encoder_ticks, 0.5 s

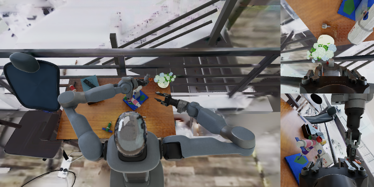R joints -61 -13 3 121 22 31 0, 419 -165 269, 51 81 -27, 64 -15 76, 39. L joints -31 -57 58 -108 49 -22 49, 552 -98 280, 57 -51 -65, 49 84 -23, 42. Camera -157 -35 1370, 48 -1 -88, -2 -100 0
1351,1901,2079,3424,2301,2406,2053,39,1690,1402,2705,819,2604,1802,2607,42

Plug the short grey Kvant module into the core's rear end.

1376,2060,2197,3354,2065,2398,1979,38,1690,1401,2705,819,2604,1801,2608,0
